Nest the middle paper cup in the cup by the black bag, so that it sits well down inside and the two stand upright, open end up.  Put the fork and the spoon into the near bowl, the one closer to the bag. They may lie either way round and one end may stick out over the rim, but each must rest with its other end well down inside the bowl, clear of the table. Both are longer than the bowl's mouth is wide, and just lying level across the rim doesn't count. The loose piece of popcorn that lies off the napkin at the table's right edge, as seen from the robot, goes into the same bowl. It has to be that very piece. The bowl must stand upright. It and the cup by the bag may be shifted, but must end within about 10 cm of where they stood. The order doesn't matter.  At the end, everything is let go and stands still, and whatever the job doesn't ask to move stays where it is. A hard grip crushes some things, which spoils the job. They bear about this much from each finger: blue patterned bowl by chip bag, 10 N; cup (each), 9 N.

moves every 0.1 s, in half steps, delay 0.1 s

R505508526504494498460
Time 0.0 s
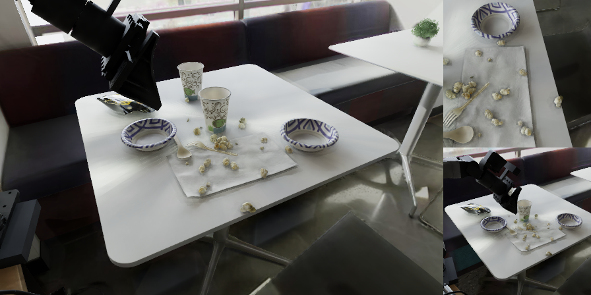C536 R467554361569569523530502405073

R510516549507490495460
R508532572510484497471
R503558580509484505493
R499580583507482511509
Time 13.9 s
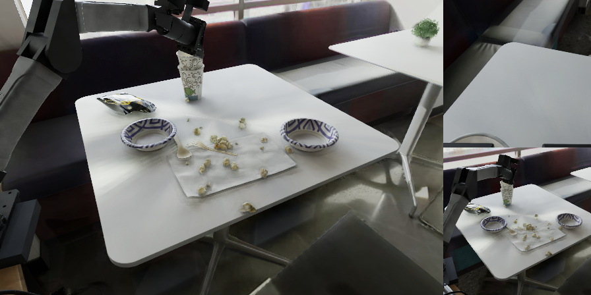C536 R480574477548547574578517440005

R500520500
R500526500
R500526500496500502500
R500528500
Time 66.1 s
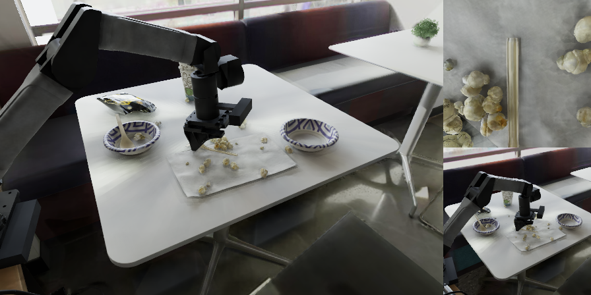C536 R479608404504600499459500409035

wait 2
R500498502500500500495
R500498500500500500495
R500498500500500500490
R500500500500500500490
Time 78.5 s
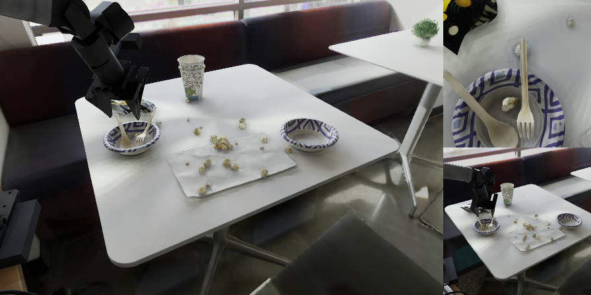C536 R438584400513590542596499472074

R486480485498500502500
R488478487
R489478489
R491476489502500500500
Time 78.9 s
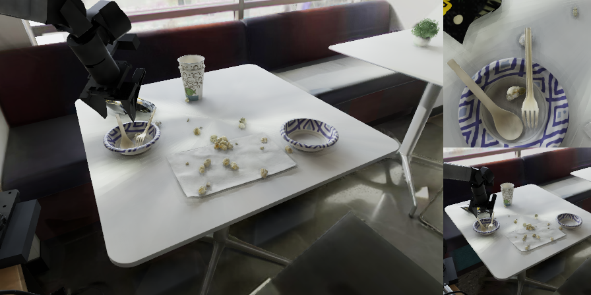C536 R435583397511591539596500471074

R491478489
R493482495
R498484498
R498486498
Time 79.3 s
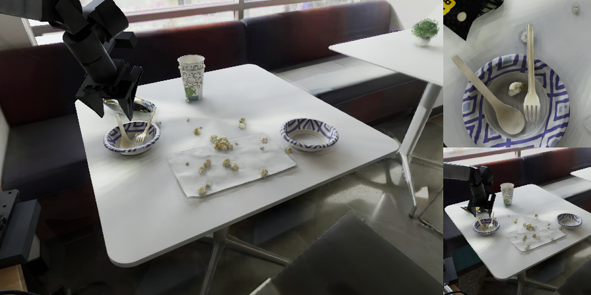C536 R434582396511592539596501471074

R498486498
R498486498
R500486500
R500490500
R502494502
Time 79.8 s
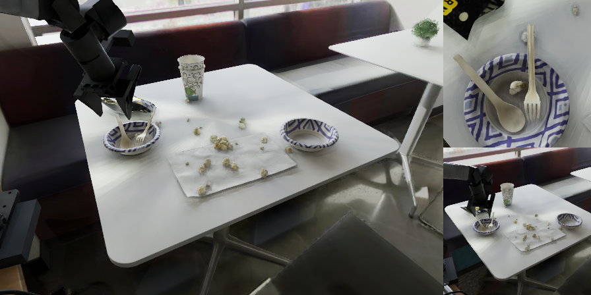C536 R434581395511591539596500471074

R502494504
R502494504
R502494502
R502494504
R502494504
R502494504
R502496504
R502496502
hold
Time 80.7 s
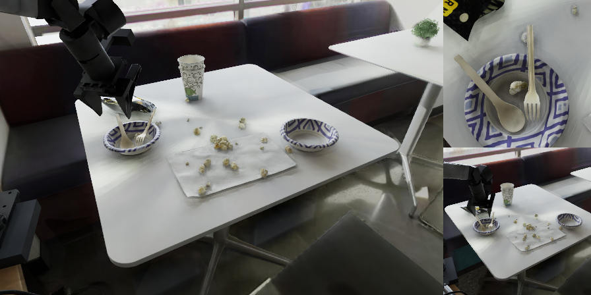C536 R434581395511591539596500471074

hold
hold
hold
hold
hold
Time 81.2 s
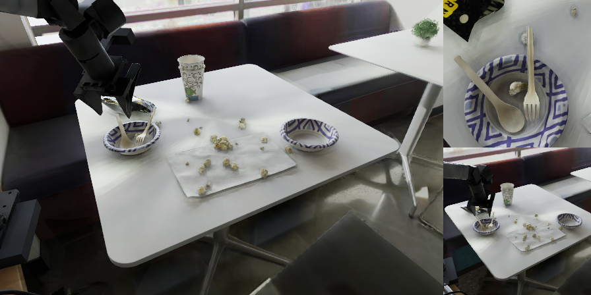C536 R434580395512591540596500471074

hold
hold
hold
hold
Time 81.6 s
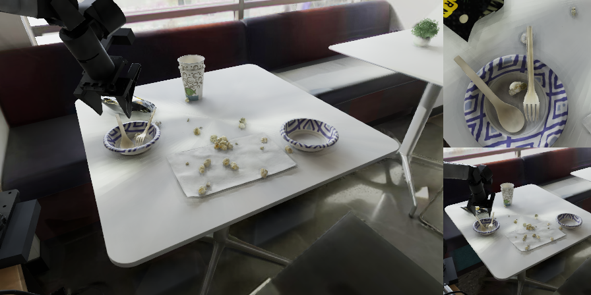C536 R434580395512591540596500471074

hold
hold
hold
hold
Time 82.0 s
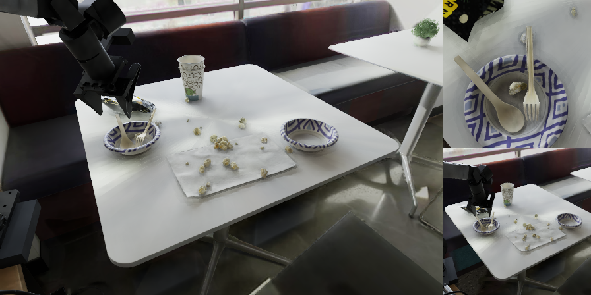C536 R434580395512591540596500471074

done
